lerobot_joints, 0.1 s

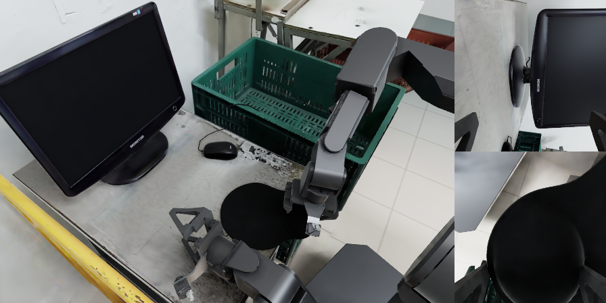R joints -86 -4 112 -101 -71 18 68, 268 109 17, 6 3 -100, 79 61 6, 78. L joints -4 -16 26 130 113 52 3, 386 390 113, 96 24 -17, 16 4 99, 99. Camera 101 502 677, 51 -43 -75, -64 -77 0
{"right_j1.pos": -86.2, "right_j2.pos": -4.5, "right_j3.pos": 112.0, "right_j4.pos": -100.6, "right_j5.pos": -70.9, "right_j6.pos": 17.7, "right_j7.pos": 67.8, "right_grip.pos": 78, "left_j1.pos": -3.6, "left_j2.pos": -16.4, "left_j3.pos": 26.4, "left_j4.pos": 130.1, "left_j5.pos": 112.8, "left_j6.pos": 51.8, "left_j7.pos": 3.1, "left_grip.pos": 99}

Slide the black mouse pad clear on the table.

{"right_j1.pos": -85.0, "right_j2.pos": -5.5, "right_j3.pos": 111.3, "right_j4.pos": -100.5, "right_j5.pos": -70.0, "right_j6.pos": 19.8, "right_j7.pos": 68.5, "right_grip.pos": 76, "left_j1.pos": -3.6, "left_j2.pos": -16.4, "left_j3.pos": 26.4, "left_j4.pos": 130.1, "left_j5.pos": 112.8, "left_j6.pos": 51.8, "left_j7.pos": 3.1, "left_grip.pos": 100}
